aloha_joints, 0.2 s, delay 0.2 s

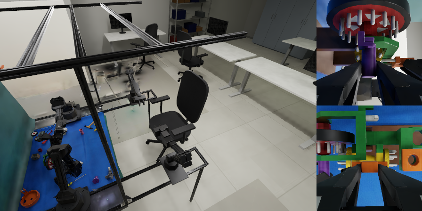R joints 2 39 -36 -29 91 98, 84 54 166, 48 -7 -87, -12 -99 1, 17. L joints -16 25 64 126 84 91, 76 127 99, 62 -79 1, -1 0 100, 14. Camera -346 1033 1182, -32 -70 -63, -91 42 0
[-0.277, 0.443, 1.122, 2.196, 1.469, 1.589, 0.22, 0.035, 0.682, -0.637, -0.512, 1.590, 1.702, 0.26]

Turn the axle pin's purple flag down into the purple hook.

[-0.277, 0.443, 1.122, 2.196, 1.469, 1.590, 0.00, 0.038, 0.687, -0.618, -0.517, 1.568, 1.712, 0.00]
